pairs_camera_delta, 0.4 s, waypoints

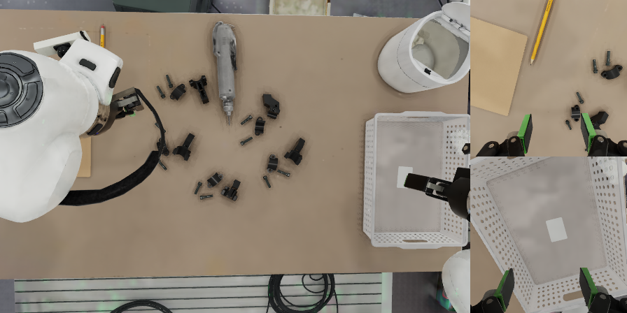R 385 63 702, -6 -5 100, 95 30 7, 83. L -227 -74 653, -6 -4 100, 94 -35 4, 61. Camera 803, 6 5 -100

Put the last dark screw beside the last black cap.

R: position x=+0 y=+0 z=+0 rotation rx=-0.1 ry=+0.1 rz=+0.0 grip=+1 | L: position x=-72 y=+89 z=+3 rotation rx=+0.0 ry=+0.2 rz=+0.0 grip=+22
